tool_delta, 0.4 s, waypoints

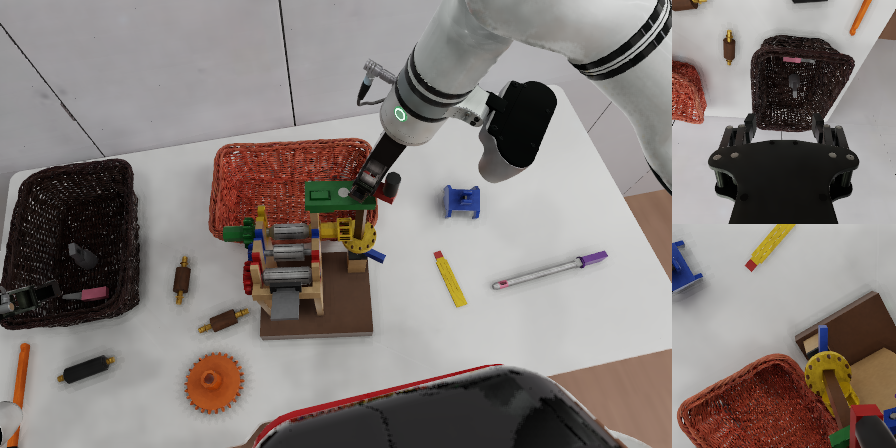R 36 476 301, -23 97 12, -45 1 -89, 34. L -374 526 166, -15 86 48, -95 0 -30, 59. Camera 792, 0 89 45, 100 0 0

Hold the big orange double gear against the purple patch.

R500500470499501500501 L500500500500500500500
